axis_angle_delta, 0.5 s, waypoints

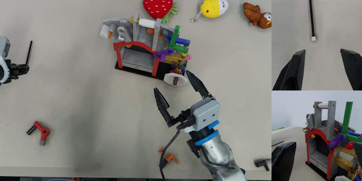R 277 -124 198, 87 48 12, 48 -88 3, 80. L 384 302 65, 53 -5 -85, -9 -100 0, 48. Camera 80 -42 663, 36 0 -93, 0 -100 0

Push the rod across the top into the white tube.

right position: 0.0 0.0 0.1; rotation: -0.96 -0.27 0.09 0.8; gripper: 8.2
left position: -0.4 1.0 -0.8; rotation: -0.08 0.63 0.77 5.1; gripper: 4.8
